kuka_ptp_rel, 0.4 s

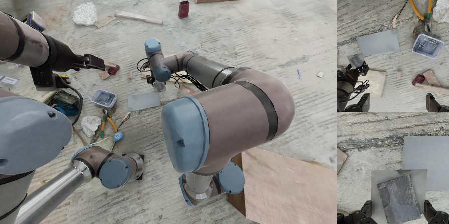R joints 110 -62 95 -123 -90 9, 541 99 68, 0 0 -100, -21 98 0, 83. L joints 71 -127 112 -102 -80 -16, 371 303 422, 48 1 -88, -1 100 1, 88. Camera 95 12 737, 34 2 -94, 3 -100 -1

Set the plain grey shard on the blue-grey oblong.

R: PTP_REL {A1 6.77, A2 2.16, A3 0.42, A4 -2.66, A5 0.06, A6 6.77}
R: GRIP(80.2)
